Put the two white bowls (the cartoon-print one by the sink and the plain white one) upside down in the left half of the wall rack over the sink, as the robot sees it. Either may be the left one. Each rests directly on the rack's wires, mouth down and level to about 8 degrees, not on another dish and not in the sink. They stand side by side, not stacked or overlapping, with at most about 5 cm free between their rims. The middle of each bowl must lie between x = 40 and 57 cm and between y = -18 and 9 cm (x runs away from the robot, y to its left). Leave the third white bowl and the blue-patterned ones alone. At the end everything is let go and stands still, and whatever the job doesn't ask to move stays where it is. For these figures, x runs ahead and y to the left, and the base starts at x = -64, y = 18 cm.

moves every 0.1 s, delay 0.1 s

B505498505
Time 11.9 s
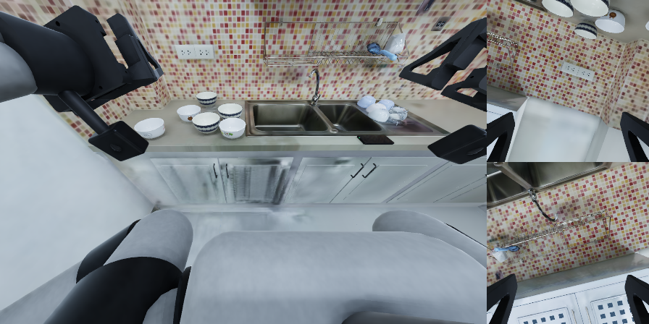C544 R577516316499536593404472510089e616562231 L454516317505537593406532492089e414562232

B510497506
B514495507
B517494508
B518493508
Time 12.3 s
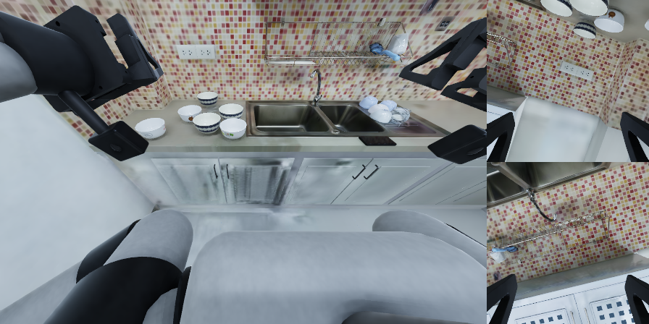C544 R577516317499536593404472510089e616562231 L454516318504537593406532492089e414562232

B518493507
B519493507
B519494508
B519494508
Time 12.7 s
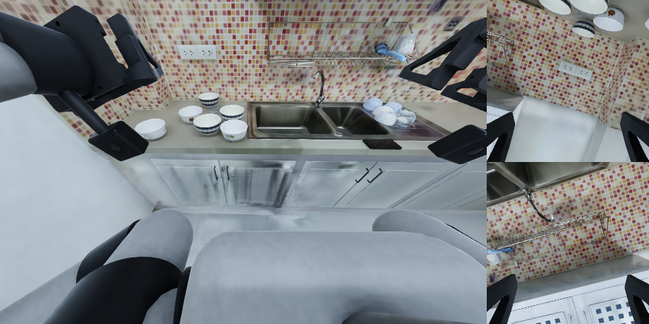C545 R576519319498536593404472509089e616565234 L454518318503537593406532491089e414565232

B518494508
B518493508
B518493508
B518493508
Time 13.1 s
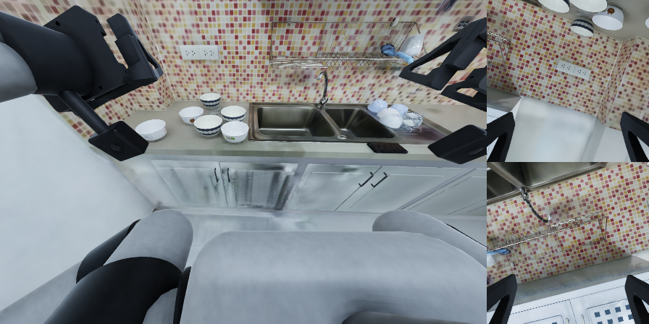C545 R581521320500536593405472511089e619567234 L458520322505537593406532493089e417567237

B519493508
B518493507
B518493507
B518493508
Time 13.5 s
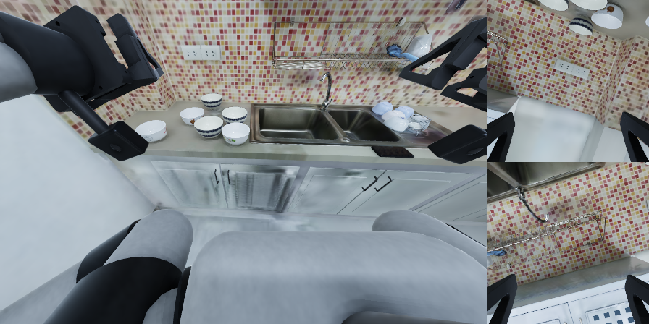C545 R575519313500536593405472511089e612565228 L452518316506537593406532493089e411565232

B518494508
B519494508
B519494508
B519493508
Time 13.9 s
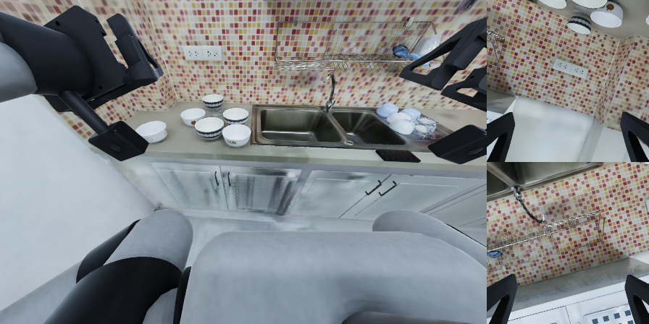C545 R577518313498536593404472509089e617564228 L455518314504537593406532491089e415564228

B518493508
B518493508
B518493507
B518493507
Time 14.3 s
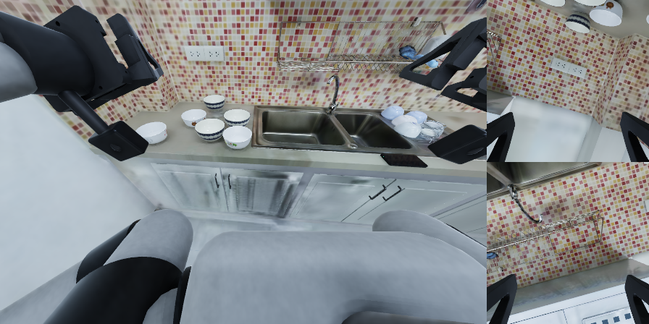C545 R575518319499536593405472510089e614565234 L453518320505537593406532492089e412564235

B519493508
B519493508
B519493508
B518493508
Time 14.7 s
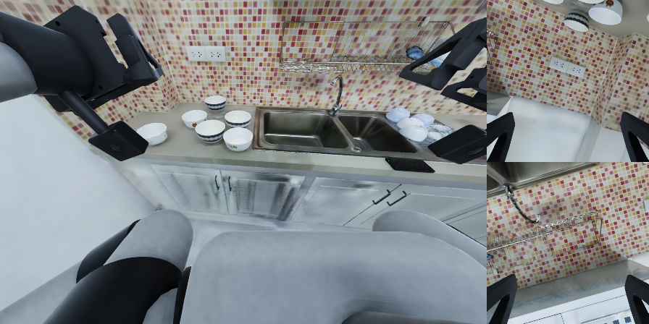C546 R579518316499536593404472510089e617565230 L456518317505537593406532492089e416564232

B518493508
B518494508
B518494507
B518494507
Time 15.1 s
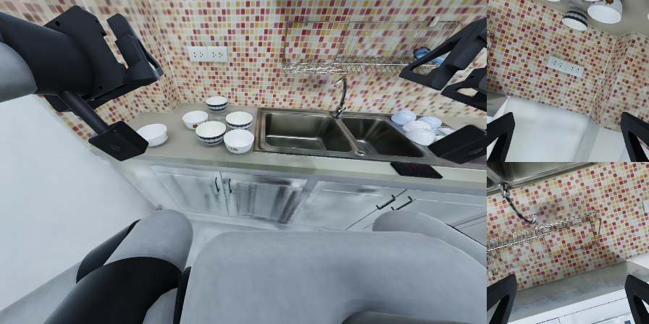C545 R577522316499536593404472510089e616568231 L454522317504537593406532492089e414568232

B518493508
B518493508
B518493508
B518493508
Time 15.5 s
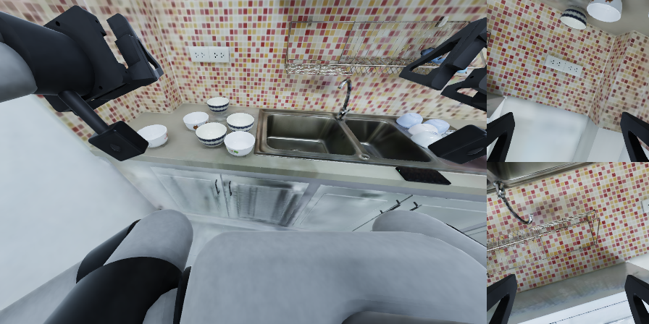C545 R577518316498536593404472509089e617564231 L455517316504537593406532491089e415564231

B518493508
B519493508
B519493507
B519493507
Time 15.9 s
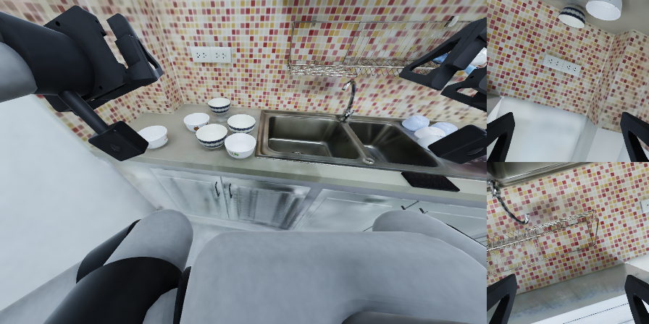C545 R581517315500536593405472511089e619563230 L459516318505537593406532493089e417563233

B518493508
B518493508
B518493508
B518493508
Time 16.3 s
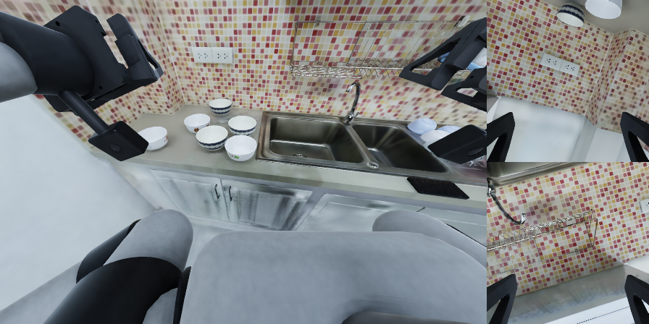C546 R576518313500536593405472511089e613564227 L453517316506537593406532493089e412564232

B518493507
B518493508
B518493508
B518493508
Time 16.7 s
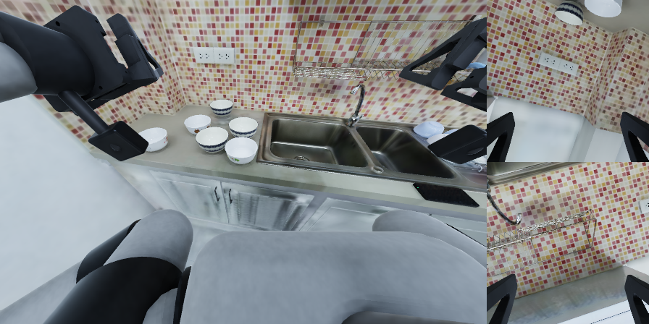C546 R581518317497536593404472507089e621565233 L458518315502537593406532489089e420565229

B518494508
B518494508
B518494508
B518493507
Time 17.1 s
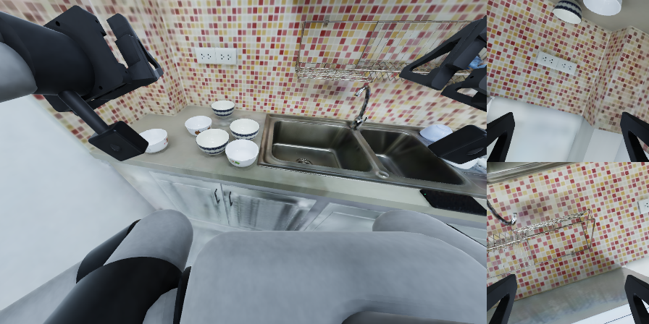C546 R574517315499536593405472510089e612563229 L451516316505537593406532492089e411563231

B518493507
B518493508
B518493508
B518493508
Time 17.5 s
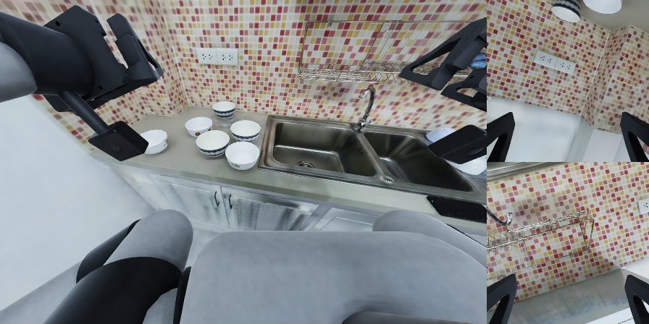C546 R579518313499536593404472510089e618564228 L457517314504537593406532492089e417564229

B519493508
B519493508
B519493508
B518493508
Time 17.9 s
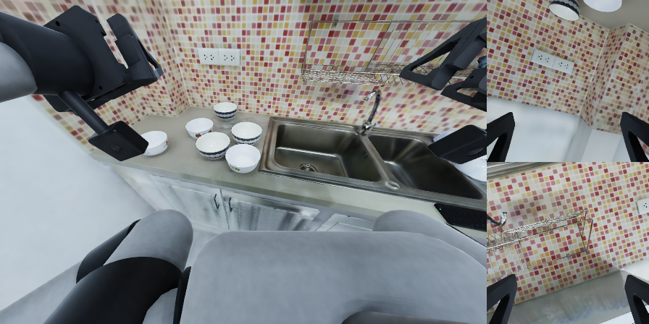C546 R578517316499536593404472510089e617564231 L455517317504537593406532492089e415563231

B518493508
B518493507
B518493507
B518493508
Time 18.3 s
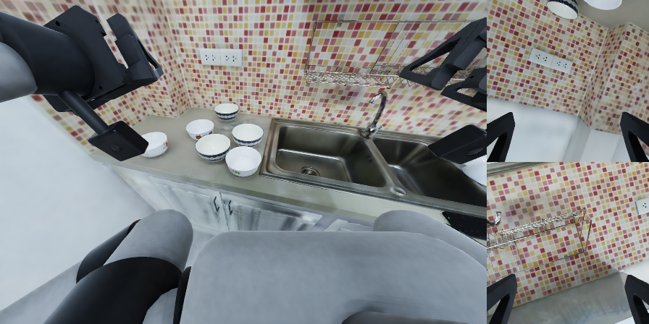C546 R577516318499536593404472509089e616563233 L454516319504537593406532491089e414562233

B518493508
B518493508
B518493508
B518493507
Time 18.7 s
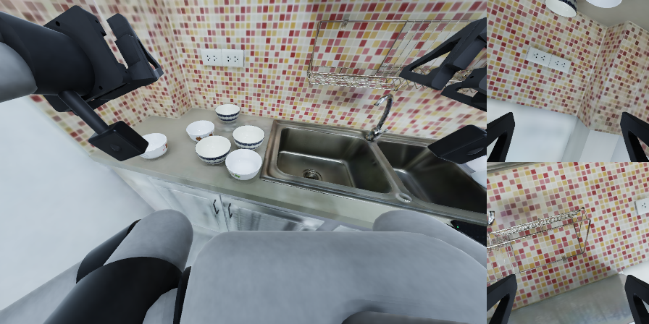C546 R578518316499536593404472509089e617564231 L456518316504537593406532491089e416564231

B518493508
B513495505
B509496503
B504498501
